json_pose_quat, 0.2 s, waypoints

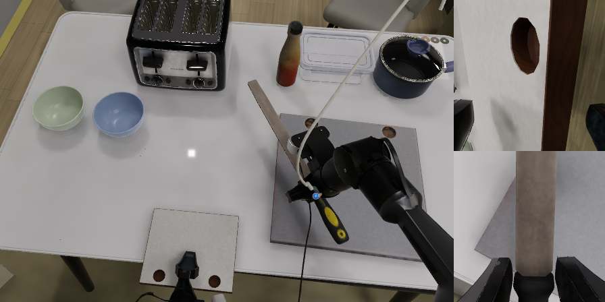R 324 -156 166, 20 11 -97, 45 -89 -1, 30. L 177 93 6, 84 0 -54, -54 3 -84, 81. Camera 6 3 866, 49 3 -87, 6 -100 0
{"right": {"position": [0.324, -0.156, 0.166], "rotation": [0.030, -0.966, -0.232, -0.110], "gripper": 0.030}, "left": {"position": [0.177, 0.093, 0.006], "rotation": [0.345, -0.611, 0.630, -0.332], "gripper": 0.081}}

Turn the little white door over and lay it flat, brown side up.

{"right": {"rotation": [0.030, -0.967, -0.230, -0.110], "gripper": 0.000}, "left": {"position": [0.177, 0.092, 0.006], "rotation": [0.348, -0.615, 0.624, -0.335]}}
